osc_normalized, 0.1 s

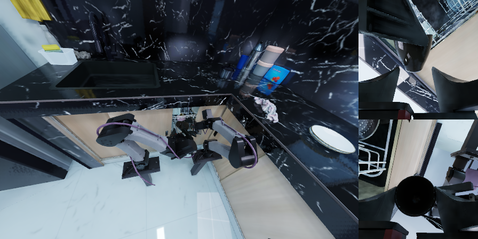R 168 -72 -225, 29 82 -50, -94 15 -31, 78. L 133 -25 -185, 90 -37 -21, 11 68 -73, 69. Camera -260 122 335, 65 -23 -72, -22 -97 11

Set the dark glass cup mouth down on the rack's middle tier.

[0.000, 0.000, 0.000, 0.000, 0.000, 0.000, 0.13, 0.030, -0.013, -0.005, -0.021, -0.001, 0.008, -0.61]
